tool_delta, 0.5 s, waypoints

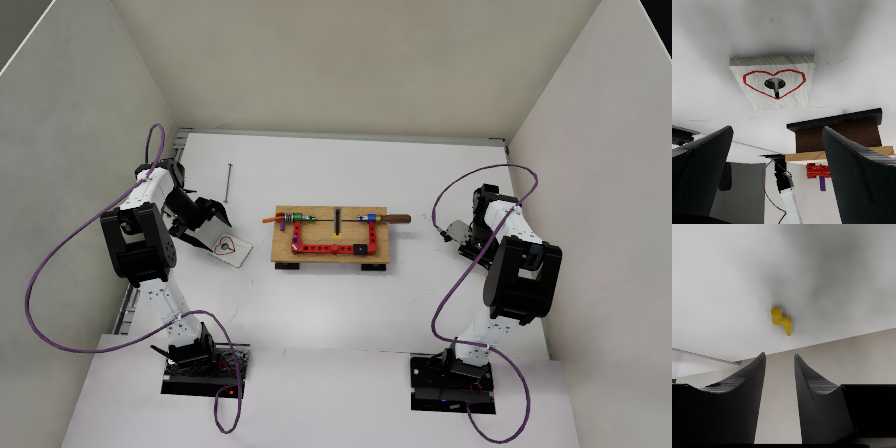R 429 926 362, 24 96 -16, 59 -1 81, 27. L -334 917 450, 27 96 -13, 48 -2 88, 85. Camera 984, 0 88 47, 100 0 0

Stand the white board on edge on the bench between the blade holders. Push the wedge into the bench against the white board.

R500500500500500500499 L512499504501504497501
